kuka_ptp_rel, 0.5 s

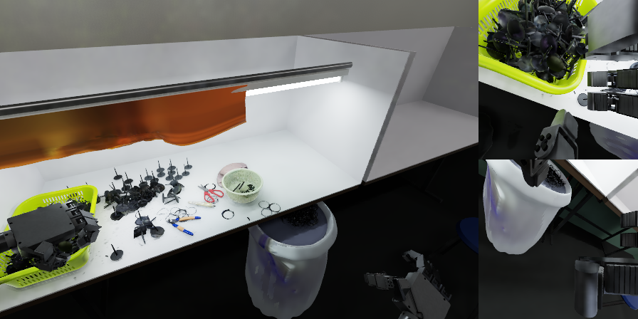R joints -107 90 -133 87 71 97 134, 426 -445 15, 72 19 -67, -20 98 7, 124, tips -61 -28 152, -103 -169 146, -78 -190 142, -6 -90 64. L joints -109 1 -51 108 -7 20 126, 436 461 137, -6 12 -99, 97 -24 -9, 28, tips -57 89 122, -59 122 118, -36 148 125, -11 105 32. Torso joints 0. Base. Head 0 34. Camera 52 2 689, 83 1 -56, 0 -100 -1

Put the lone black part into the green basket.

R: GRIP(124.0)
L: GRIP(30.9)
SET_base({forward 23.0, left -9.1, turn_left -2.38})
